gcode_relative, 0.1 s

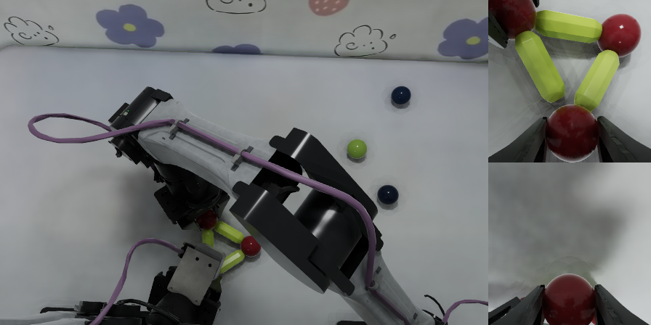R 185 81 39, -33 -20 -92, 61 -79 -5, 34. L 90 75 29, 54 -30 -78, -40 -91 8, 34. Camera 48 1 721, 33 3 -94, 4 -100 -2

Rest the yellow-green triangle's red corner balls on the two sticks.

T1 G91 G1 X0.3 Y-0.3 Z0.4 A0.0 B0.0 C0.0 S0.0
T2 G91 G1 X0.0 Y0.0 Z0.0 A0.0 B0.0 C0.0 S0.0
